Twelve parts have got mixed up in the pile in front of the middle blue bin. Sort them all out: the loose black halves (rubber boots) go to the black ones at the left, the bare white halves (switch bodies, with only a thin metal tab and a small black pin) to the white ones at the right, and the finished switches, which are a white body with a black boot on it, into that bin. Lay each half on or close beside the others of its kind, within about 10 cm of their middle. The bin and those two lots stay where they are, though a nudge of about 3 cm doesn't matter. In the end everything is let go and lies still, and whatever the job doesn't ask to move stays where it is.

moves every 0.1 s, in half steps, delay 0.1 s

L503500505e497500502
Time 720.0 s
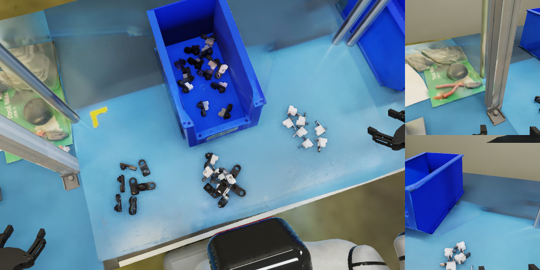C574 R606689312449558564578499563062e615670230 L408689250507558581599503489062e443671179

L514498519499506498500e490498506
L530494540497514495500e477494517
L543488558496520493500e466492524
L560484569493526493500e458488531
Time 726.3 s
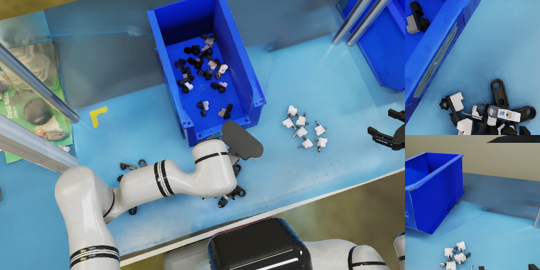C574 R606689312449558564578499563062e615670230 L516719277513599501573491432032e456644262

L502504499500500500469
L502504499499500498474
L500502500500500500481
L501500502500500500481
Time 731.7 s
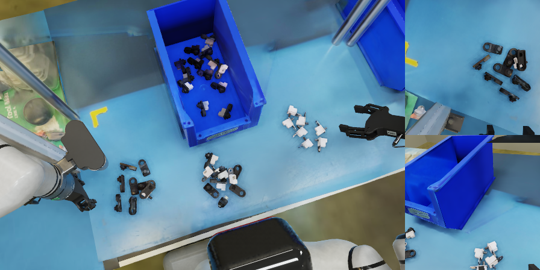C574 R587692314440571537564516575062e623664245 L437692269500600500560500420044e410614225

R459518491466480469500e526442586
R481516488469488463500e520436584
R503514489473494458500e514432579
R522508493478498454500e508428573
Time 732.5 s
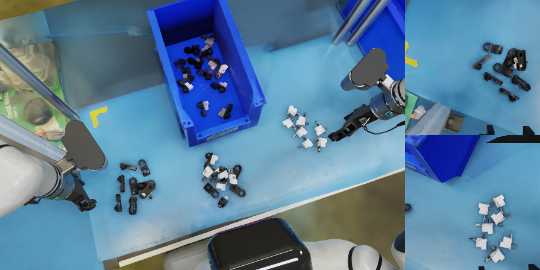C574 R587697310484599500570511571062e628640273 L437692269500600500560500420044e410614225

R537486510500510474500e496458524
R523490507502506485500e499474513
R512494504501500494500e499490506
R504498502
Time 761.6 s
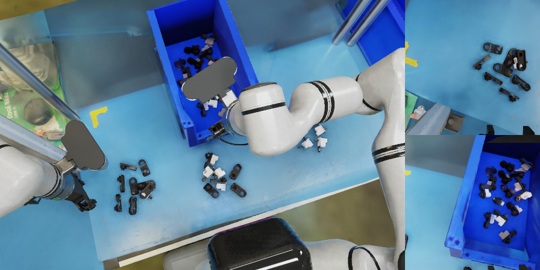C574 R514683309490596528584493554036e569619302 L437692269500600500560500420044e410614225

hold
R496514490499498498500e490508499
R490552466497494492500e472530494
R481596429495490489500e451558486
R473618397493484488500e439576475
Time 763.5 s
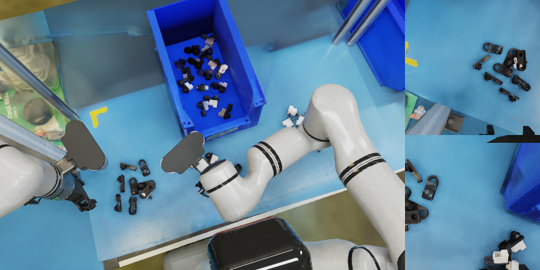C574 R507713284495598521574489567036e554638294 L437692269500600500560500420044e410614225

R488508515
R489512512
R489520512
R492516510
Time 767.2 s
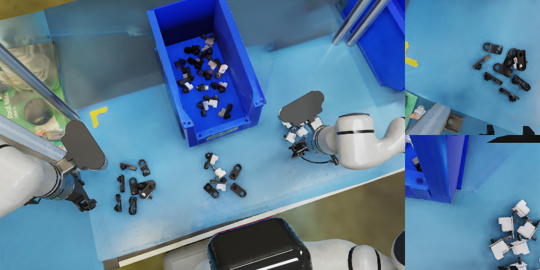C574 R567717305501598522588489546010e618630288 L437692269500600500560500420044e410614225

R504502500
hold
hold
hold
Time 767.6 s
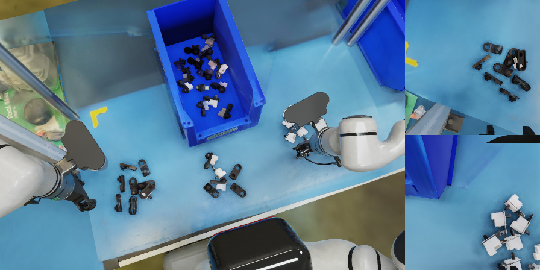C574 R569718304502598522589488544010e619631287 L437692269500600500560500420044e410614225

R500510500
R500518500
R499514498498502501514
R499506498498502501511
R500502500500500500508
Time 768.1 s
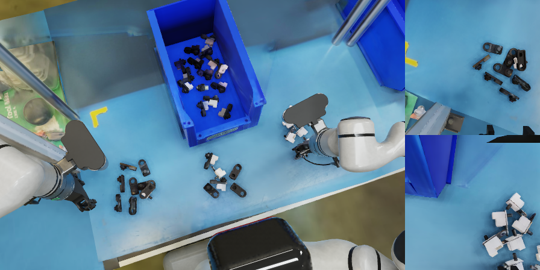C574 R569720305502598522589488544015e619632286 L437692269500600500560500420044e410614225

R500500500
R500474500
R499450498
R474434493495490510512
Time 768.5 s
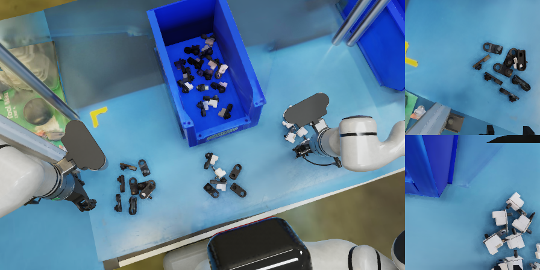C574 R569717304502598521589489544019e620630286 L437692269500600500560500420044e410614225

R449432480486480523512
R436436474484478527508
R436442469483480525500
R459466481490488514500
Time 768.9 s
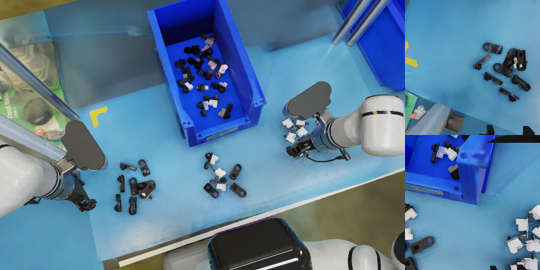C574 R558704300484598511582506557030e623621285 L437692269500600500560500420044e410614225

R488490496
hold
hold
hold
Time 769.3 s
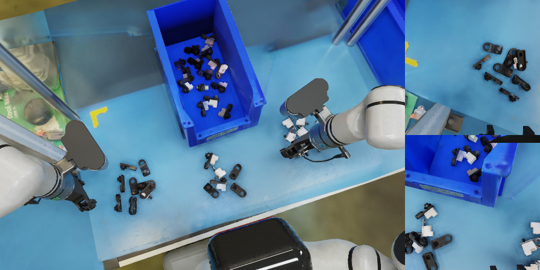C574 R555701298480598508580511559030e622620285 L437692269500600500560500420044e410614225

R493502500498502501500e496506505
R466512495498504504500e477520519
R434524489496504505500e449534539
R405532477496500505500e419546556
R389536466e394550557
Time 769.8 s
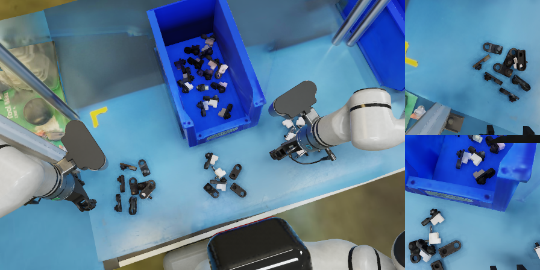C574 R546705297479598507582514556030e615624290 L437692269500600500560500420044e410614225

R384538450498494501500e377546552
R389538444500492500500e372538540
R405534444503490498500e378530525
R429526450504490500500e401522512
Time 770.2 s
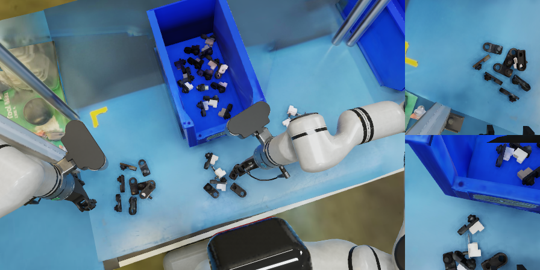C574 R525713288479598506581514556030e594632299 L437692269500600500560500420044e410614225

R457514466503492501500e438512503
R482504486e475504502
R494500499
hold
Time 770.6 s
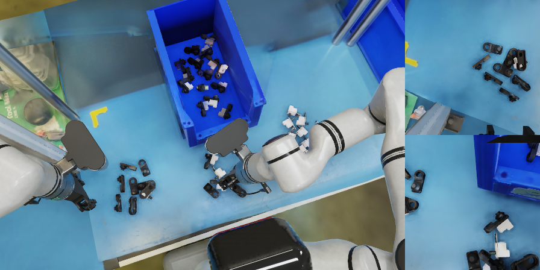C574 R518716282479598506579513560030e582635300 L437692269500600500560500420044e410614225

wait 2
R494504509
R486508518
R487506513
R486508511500502500500
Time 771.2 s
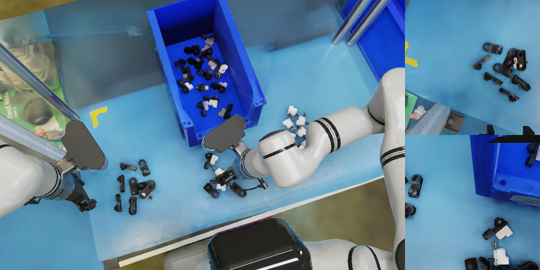C574 R517717285479598507579513560030e582635300 L437692269500600500560500420044e410614225

R484510515
R486508511
R488512507
R486518509
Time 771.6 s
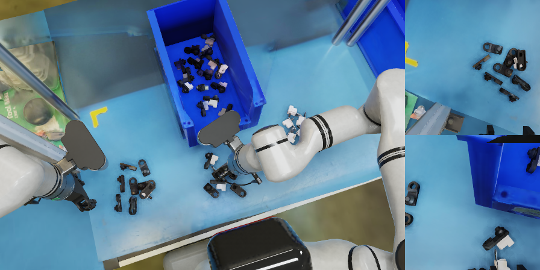C574 R514718288480598507580512559030e580635300 L437692269500600500560500420044e410614225

R488514507
R491518501
R493526500
R494524499
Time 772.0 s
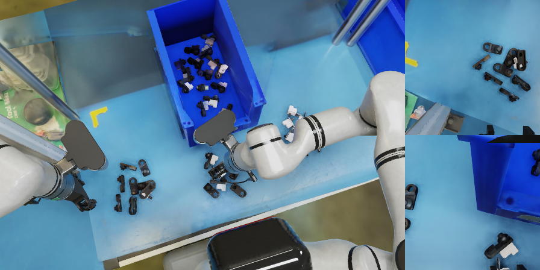C574 R512722290480598507580512559030e579637300 L437692269500600500560500420044e410614225

R496514498498500501493
R496506498498500501493
R499504498500500500472
R499504498500500500476
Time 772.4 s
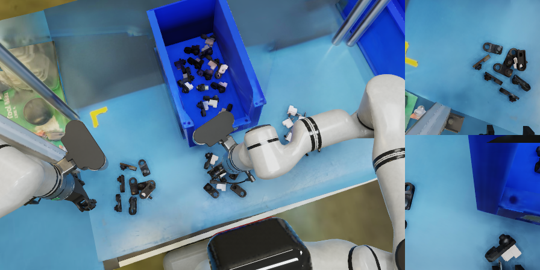C574 R512725290480598507580512559021e579639299 L437692269500600500560500420044e410614225

R499502498500500500485
R499500498500500500485
R505476497500500500485
R510450494
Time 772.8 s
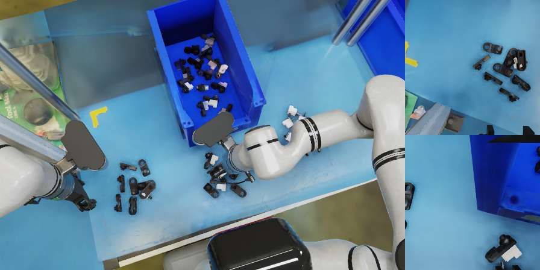C574 R512724289480598507580512559016e580638299 L437692269500600500560500420044e410614225

R536432505500484500490
R566430515500468500490
R585434527500466500490
R588436527500466500490
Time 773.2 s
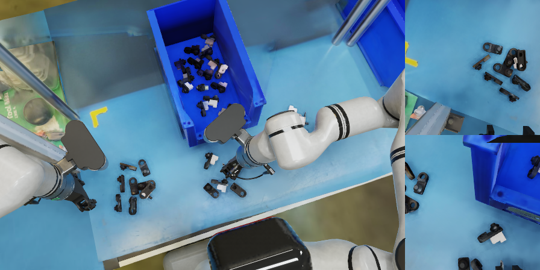C574 R520711290478598503568513572016e589629300 L437692269500600500560500420044e410614225

R590438526500466500490
R591440525500466500490
R557466516500484500490
R521490508
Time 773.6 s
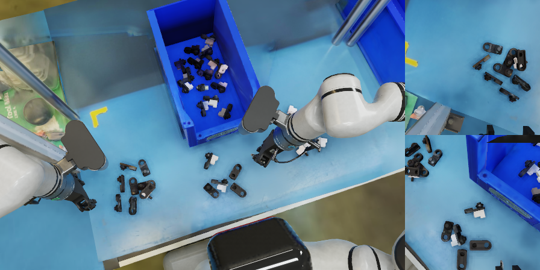C574 R537699294478597498547513587016e607619296 L437692269500600500560500420044e410614225

hold
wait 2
R503502519501508502490e507506496
R521510572500530504490e528522485
R564528632500558507490e555542463
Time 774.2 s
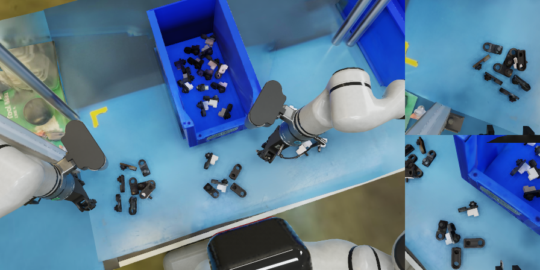C574 R539699301476597500555514583016e612620292 L437692269500600500560500420044e410614225

R627550656498576504490e572552445
R684566639496580498490e572550434
R696566594495570492490e559540437
R645548543495546492490e538524455
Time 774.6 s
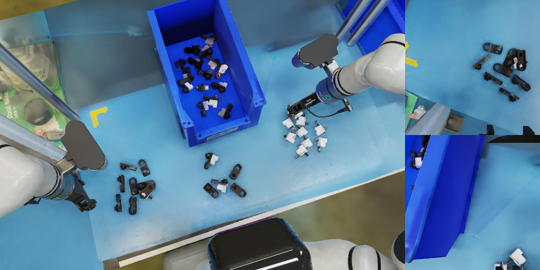C574 R571710330480597512589513544016e623628284 L437692269500600500560500420044e410614225

R562522508498518497490e518510479
R511506498
hold
hold
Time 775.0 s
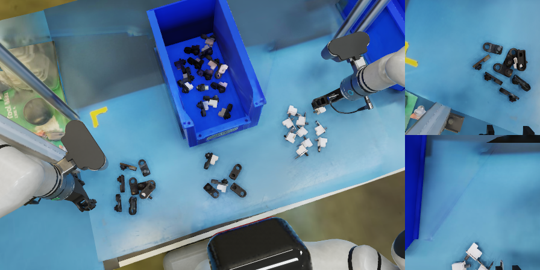C574 R578712331482598512592513536016e626630280 L437692269500600500560500420044e410614225

hold
R500512500
R500524500
R501524497
R502524499
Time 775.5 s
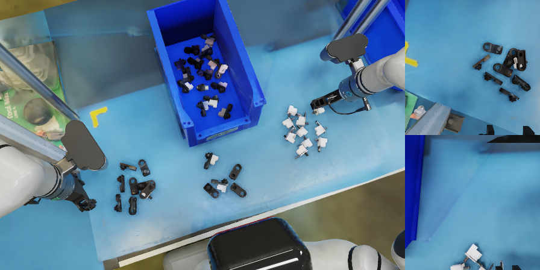C574 R578715331482598512592513536016e626632279 L437692269500600500560500420044e410614225

R500528500
R501526497
R499526498
R500528500
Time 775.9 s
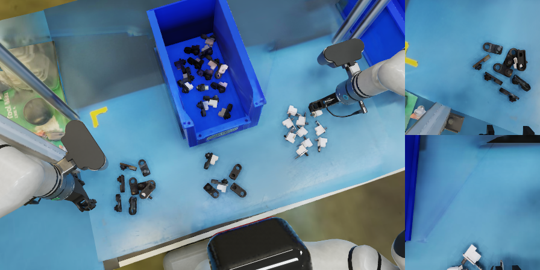C574 R578720331482598512592513536016e626634279 L437692269500600500560500420044e410614225

R501524497
R501514497498500501514
R501508497500500500511
R499502498500500500509
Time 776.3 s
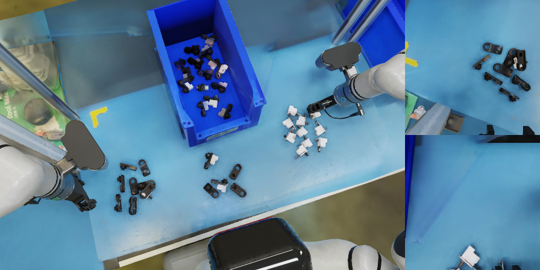C574 R579723331482598512592513536021e625636279 L437692269500600500560500420044e410614225

hold
R500474500
R502450499
R480434484501484497524
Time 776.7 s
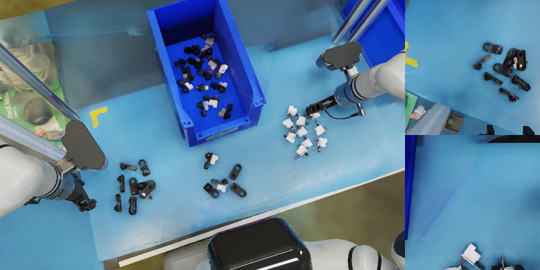C574 R578720331481598512592513536026e625635279 L437692269500600500560500420044e410614225

R462432462500468493524
R445434454500460493516
R445438454502460492500
R466464472501476494500
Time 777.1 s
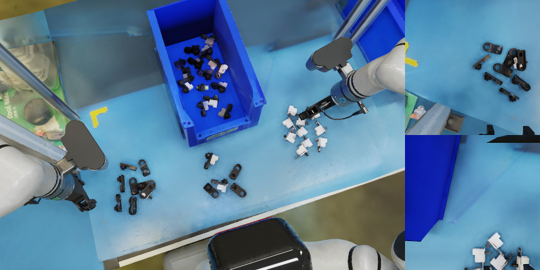C574 R570707323483598508583510555049e625628282 L437692269500600500560500420044e410614225

R490488492502492499500
R504500500
hold
hold
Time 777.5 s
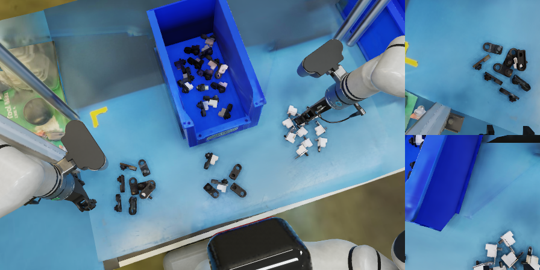C574 R567704321484598508579508561049e623626284 L437692269500600500560500420044e410614225

hold
R489508490499494498500e493506507
R454526465500476496500e472522523
R409546427500450493500e442544539
R373550396505430492500e413556550
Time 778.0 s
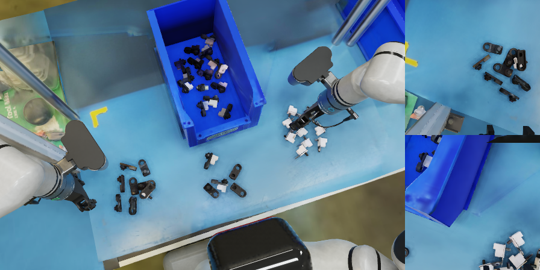C574 R562708316486599506571506570049e619629287 L437692269500600500560500420044e410614225

R357544375511418495500e393560551
R358528365514414500500e380554542
R376514370516420507500e382544530
R405502390513434509500e402532517
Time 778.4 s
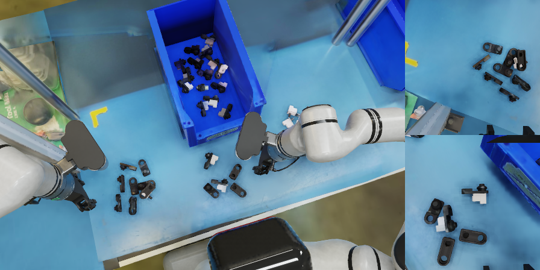C574 R535716291485599507523497597049e600639295 L437692269500600500560500420044e410614225

R444498426509458506500e436520507
R476500470504484502500e471508502
R496502493
R501500502
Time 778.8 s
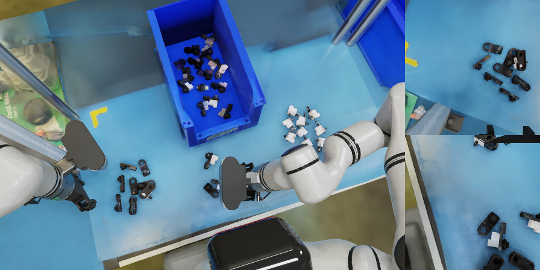C574 R525716279479598507499493600049e588643297 L437692269500600500560500420044e410614225

hold
hold
R490504499498498494500
R478508499497498488500
R475508497495498489500
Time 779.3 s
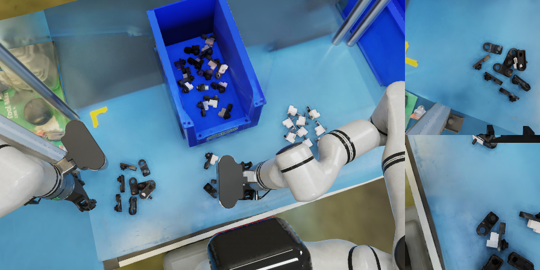C574 R524716279482598506499493600049e585642297 L437692269500600500560500420044e410614225

R475510494495498489500
R476512496496498486500
R477510493496498486500
R480514494496498486500
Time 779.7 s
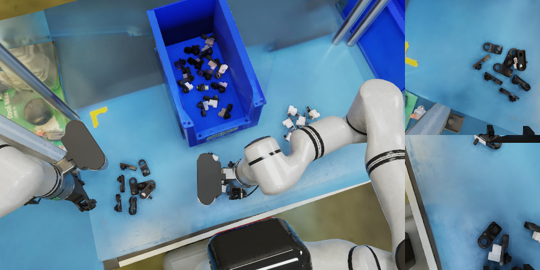C574 R519718279491600503498497600049e574642298 L437692269500600500560500420044e410614225

R481518496496498486500
R484516493495498489500
R491520494496498493500
R498528497
